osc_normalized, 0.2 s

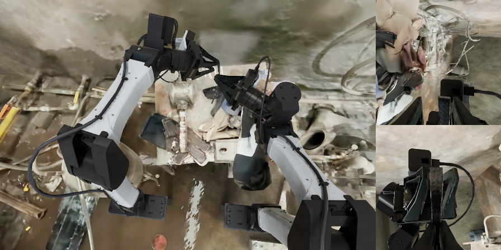R 373 -39 284, 53 85 2, -14 11 -98, 6. L 426 -16 278, 27 -86 -43, 13 -40 90, 29. Camera 44 -1 745, 36 8 -93, 10 -99 -4

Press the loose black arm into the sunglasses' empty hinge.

[-0.002, -0.091, 0.001, -0.005, 0.086, -0.013, 1.00, -0.002, 0.049, -0.031, 0.083, -0.086, -0.077, 0.39]
